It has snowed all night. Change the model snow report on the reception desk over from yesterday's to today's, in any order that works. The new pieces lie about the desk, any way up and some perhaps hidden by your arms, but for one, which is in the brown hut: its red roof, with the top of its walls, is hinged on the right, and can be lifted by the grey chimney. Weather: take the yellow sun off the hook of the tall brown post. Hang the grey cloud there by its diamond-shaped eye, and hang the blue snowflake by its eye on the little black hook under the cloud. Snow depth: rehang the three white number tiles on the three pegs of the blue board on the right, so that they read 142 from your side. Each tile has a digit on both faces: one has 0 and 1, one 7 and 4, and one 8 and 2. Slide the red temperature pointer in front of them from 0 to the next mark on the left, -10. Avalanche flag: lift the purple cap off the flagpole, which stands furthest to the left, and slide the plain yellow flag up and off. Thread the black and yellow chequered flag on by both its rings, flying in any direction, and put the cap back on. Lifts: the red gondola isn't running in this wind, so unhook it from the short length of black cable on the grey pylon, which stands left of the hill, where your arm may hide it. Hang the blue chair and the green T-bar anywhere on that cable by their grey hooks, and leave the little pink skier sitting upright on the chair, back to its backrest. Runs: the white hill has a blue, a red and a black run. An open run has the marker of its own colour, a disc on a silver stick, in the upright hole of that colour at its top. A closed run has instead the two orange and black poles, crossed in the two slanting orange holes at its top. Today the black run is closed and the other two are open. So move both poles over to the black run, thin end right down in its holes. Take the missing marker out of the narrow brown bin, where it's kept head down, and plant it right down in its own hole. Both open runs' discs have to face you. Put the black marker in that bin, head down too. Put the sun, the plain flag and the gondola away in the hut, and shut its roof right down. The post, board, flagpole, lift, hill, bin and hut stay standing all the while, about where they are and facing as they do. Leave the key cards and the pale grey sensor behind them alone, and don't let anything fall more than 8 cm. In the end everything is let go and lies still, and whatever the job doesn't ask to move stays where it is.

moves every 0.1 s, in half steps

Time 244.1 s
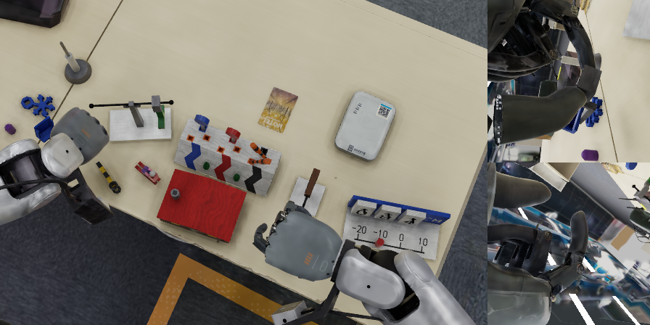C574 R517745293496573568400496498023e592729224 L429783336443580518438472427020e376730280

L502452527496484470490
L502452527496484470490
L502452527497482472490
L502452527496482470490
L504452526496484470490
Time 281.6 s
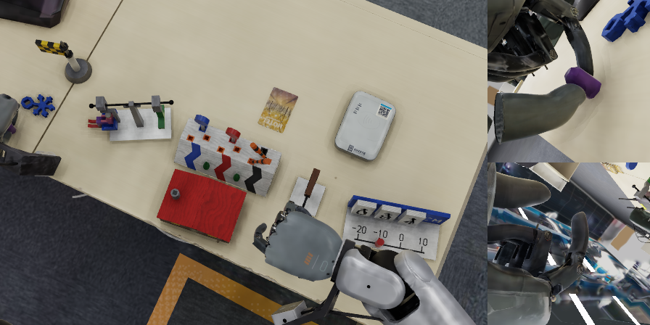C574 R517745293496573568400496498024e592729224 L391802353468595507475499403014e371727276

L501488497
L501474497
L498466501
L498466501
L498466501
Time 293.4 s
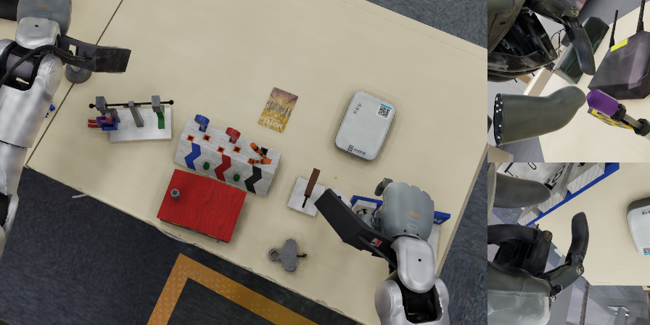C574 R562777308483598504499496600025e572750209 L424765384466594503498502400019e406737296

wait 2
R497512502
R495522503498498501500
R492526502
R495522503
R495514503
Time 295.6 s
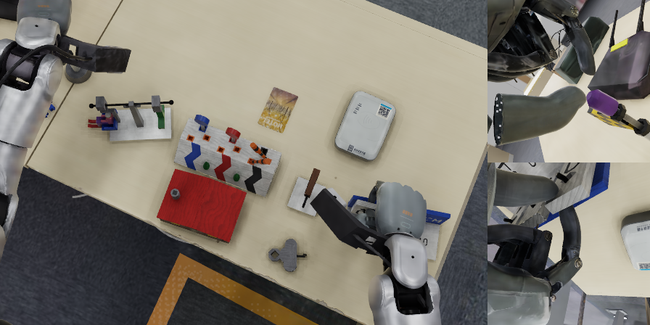C574 R561785310482598503498497600003e569750212 L424765384466594503498502400019e406737296

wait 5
R500498500497494502500
R500494500490486504500
R503494501486488504500
R504496500483494503500
R503496498482498504500
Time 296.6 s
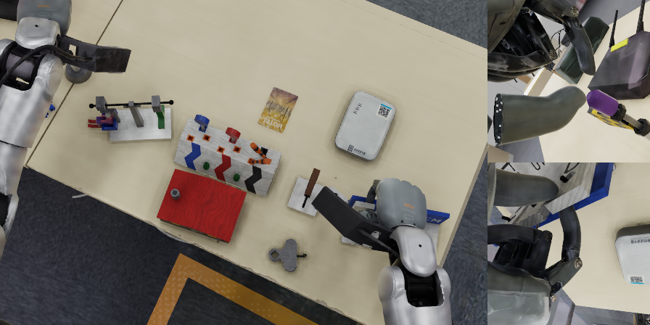C574 R561785310479597490491508599003e571748214 L424765384466594503498502400019e406737296

R503496498482500504500
R501494497483500503500
R499494494483500503500
R498492489492500502500
R498492489502500499500
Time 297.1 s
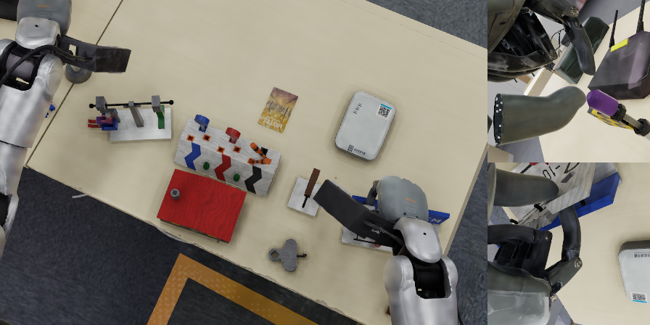C574 R560783308476595479490520598003e571747217 L424765384466594503498502400019e406737296

R500498488
R502502487506502499500
R500500488513500499500
R500502488511500498500
R502504487511500495500
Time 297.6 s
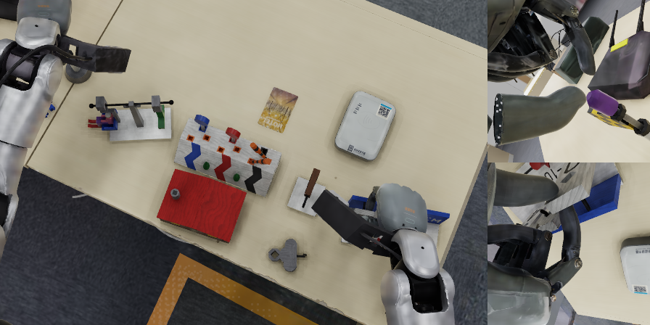C574 R560783306478597487491511599003e571749212 L424765384466594503498502400019e406737296

R502502487516500495500
R502504487511500498500
R502504492
hold
hold
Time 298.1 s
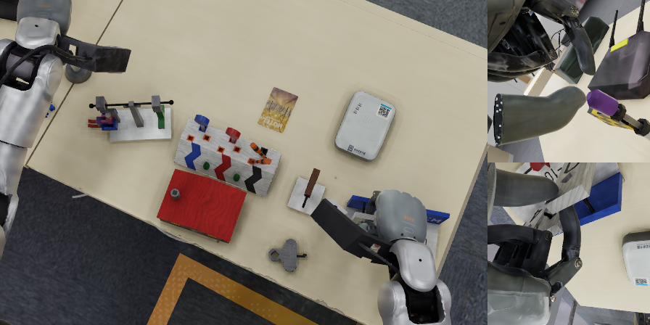C574 R560783305479598493491506599003e571751208 L424765384466594503498502400019e406737295

hold
R493474497506500506500 L523498481499504491500
R485450495510502513500 L547496462498508482500
R481442493512502516500 L557500451499510479500
R480442491512500516500 L556500449499508479500
R481442493512502516500 L556500449499508479500e533534458
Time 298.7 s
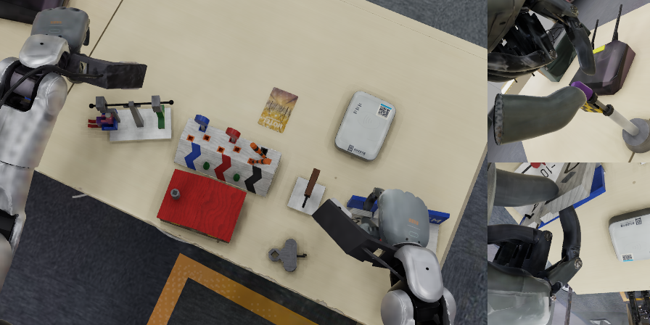C574 R556770304468595503492494600003e570752205 L436763375481598505491503400019e408743289

R481442493512502516500 L557500451499508479500e536532459
R479444492512500516500 L557500451498508478500
R479446492512500516500 L555498452498508478500
R479446492512502516500e464510492 L557498451499508479500
R479452492513502518500e460512492 L557500451499508479500
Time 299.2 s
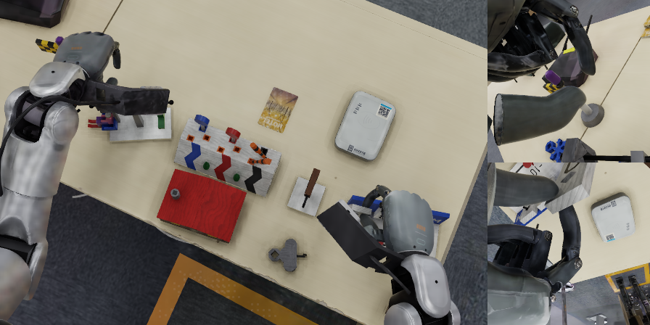C574 R552755302456588514495482598003e566754202 L450762363501600505485505401019e415749280

R470460493514500519500 L557500451501508478500
R475462494513500518500 L557498451501508478500
R486478497506500510500 L532500468499506487500
R486486497509502511500 L533500470499506487500e525510473
R482484494512502516500 L546498460498506482500e532512464
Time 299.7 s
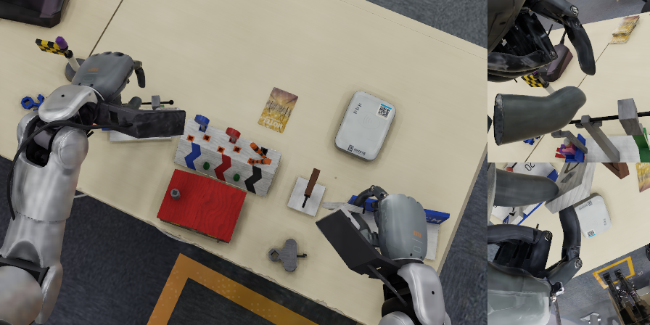C574 R548748301445580523499471596003e561755200 L462761354517598505480509402019e421752271

R479482492513502518500 L560498449498508478500
R487490494506500510500 L533500470500506488500
R485496495507500512500 L537500468500506488500
R482496494512502516500 L548496459498508482500
R479500492513502518500 L560498449498510478500
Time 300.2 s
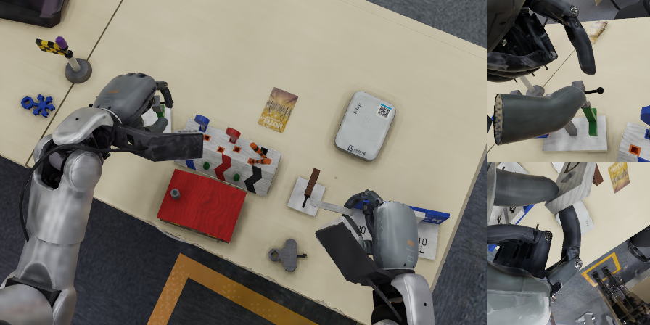C574 R544745299436570532504461592003e556757197 L473760344532595504475512404019e425754263

R485504495506500510500 L533500470500504488500
R485508495505500511500 L537500468500506488500
R482508494509500515500 L548496459500508481500
R477512493512502519500e489502483 L559498447498510478500
R477512493512502519500e492502484 L557498448499508479500e494502468
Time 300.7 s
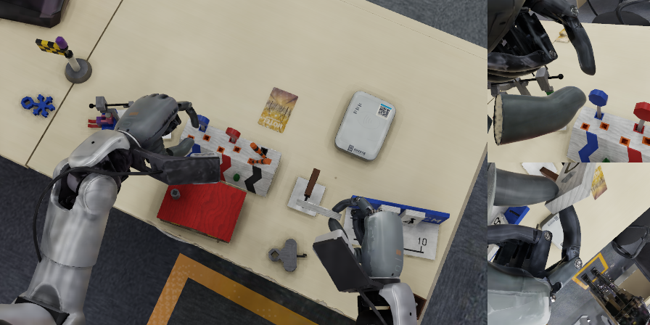C574 R539746298428557539511453588003e552757194 L485758335547588502472517405019e428755255

R484516493511502514500 L558498450499510479500e489502474
R481516493512500516500 L556502449498510482500
R485510495506500510500 L535502469498506489500
R493506500 L537502468497506488500
L546498460498506482500e487500487
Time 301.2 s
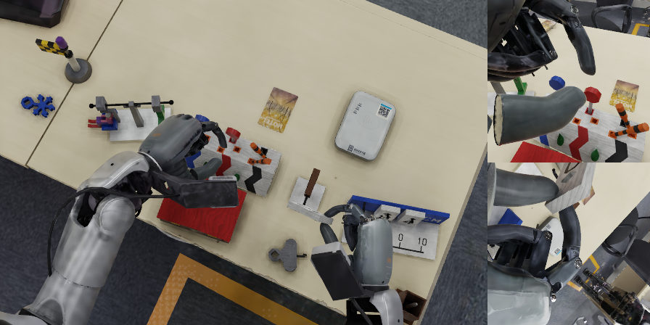C574 R536748297424549543515448584003e549758192 L497757325560580499470521407019e428755249

Re519500500 L557500448499510479500e484500486
Re522500501 L532506468499508491500
R507502500 L534502467498506489500
L548498459498506482500
L555500452497510480500e495500496
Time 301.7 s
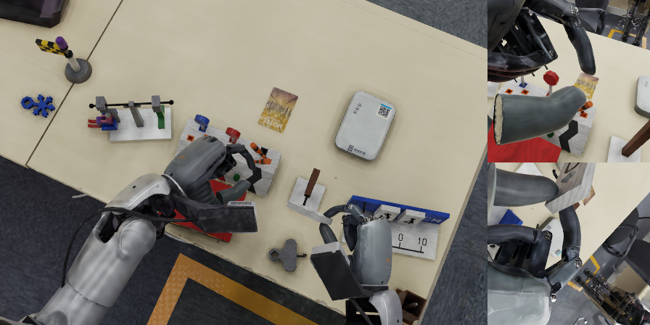C574 R536748297424549543515449584003e552758192 L508756316571570495467526409019e428755246

L535502469498506489500e483502511
L526504474500506493500
L529498475501504490500
Re515500502 L527500476499504491500
Re517500501 L522502479498504492500e490502511
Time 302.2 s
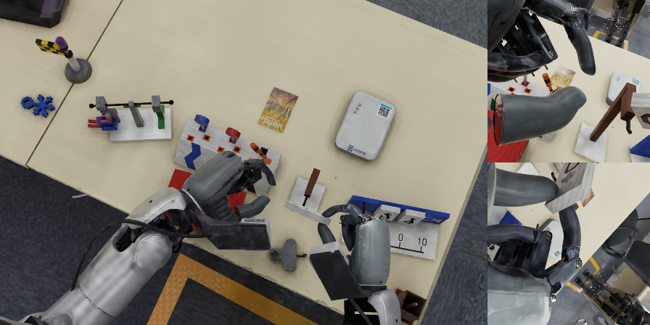C574 R536748297424548543515449585003e553758192 L515756310577563492466529410019e428755246

R506500501 L517502482499504494500e485502518
L515502486
L514500489500502496500
L511500491
L510500489e491500515
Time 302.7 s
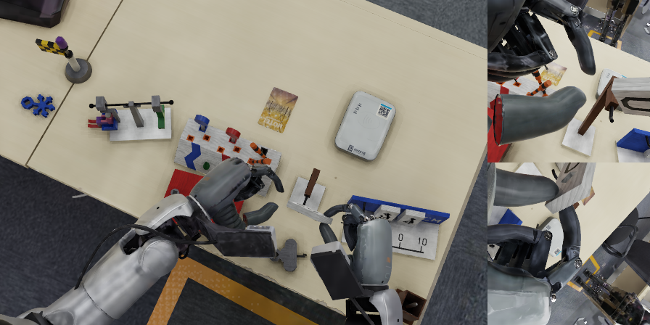C574 R536748297424549543515449584003e554758192 L518756307579561491466530411019e426755248

L510500489499502498500e488502519
L509502492501504497500
L507500493
L504500495
L502500496
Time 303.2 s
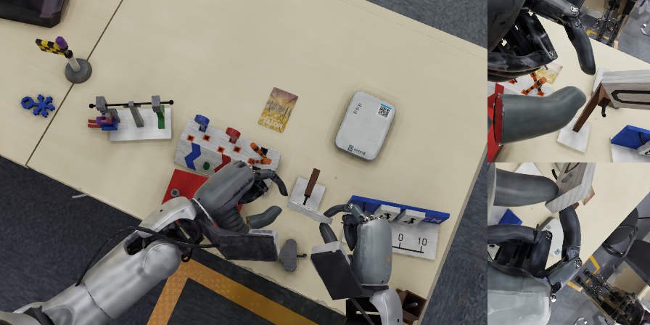C574 R536748297424549543515449584003e554758192 L519756306580560490466531411020e425755250

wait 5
L512500497
L524498493
L527498490
L522498494e506500517
L514500496e498500523
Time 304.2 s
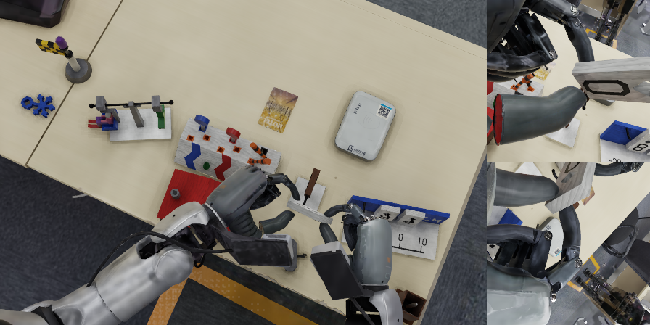C574 R536748297424549543515449584003e554758192 L524755304580559490466531411020e428755251

L512502497
L512502497
L512502497
L513502494
L508500498e495500519
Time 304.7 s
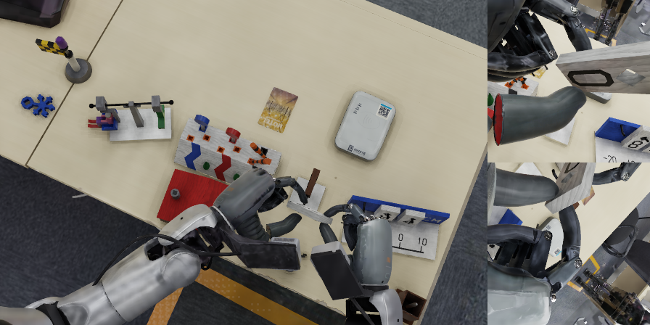C574 R536748297424549543515449584003e554758192 L527756303580559489466530411020e429755253

L506500501503500501492e491500524
L503502505504500502492
L504502502501500502493
L502502503500500500495
L501502502500500500488
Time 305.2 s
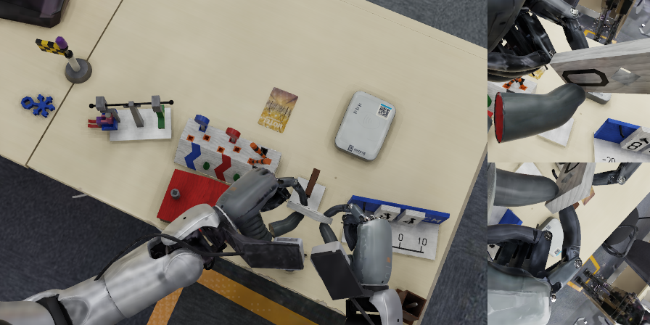C574 R536748297424549543515449585003e554758192 L528756303580560490466531411010e429755256

L501500502500500500491e494500513
L498500501500500500495e493500511
L498498501501502502495
L498500501501500502495
hold
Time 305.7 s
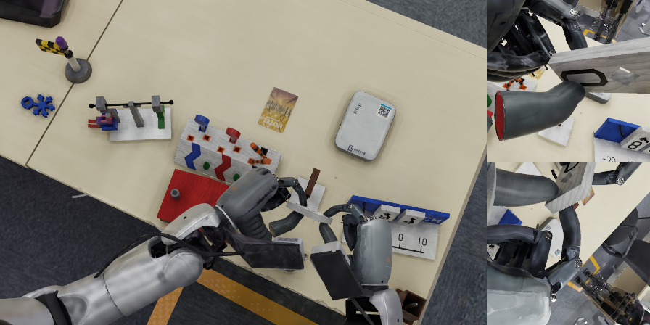C574 R536748297424549543515449584003e554758192 L528756303579560490465531411008e428755257

hold
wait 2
R500502500500500500514
R500502500500500500514
R497502495498500501519
R495500489500500500513
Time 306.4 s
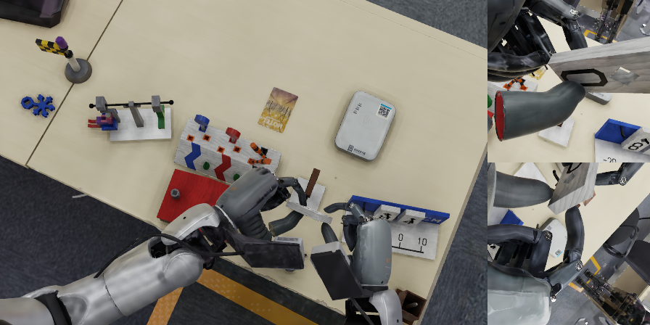C574 R536748296424549543515449585018e554758191 L528756304579560490466531411008e428755257

R507494484501500502507
R517488485
R519488486
R509492492
R507494493
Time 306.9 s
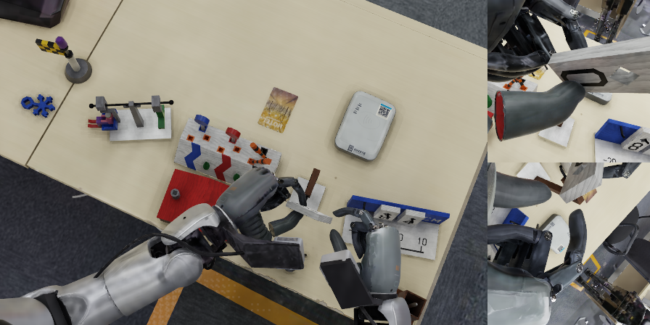C574 R539746294424548543516449584020e556758189 L528756304579560490466531411008e428755257

R510492494
R510492494
R507494493
R507494493
R509496495
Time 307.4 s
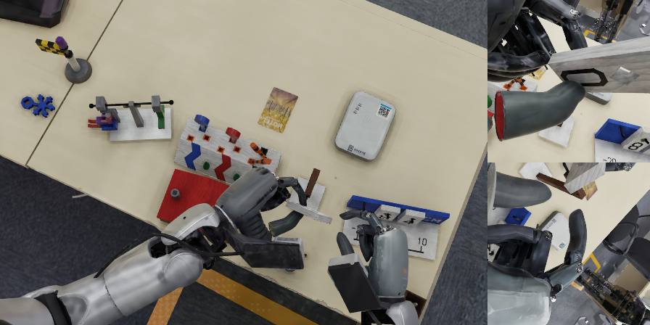C574 R542745292424548543516449584020e557758188 L528756304579560490466531411008e428755257

R507494496
R504496495
R501496497
hold
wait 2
R496494498509494488500
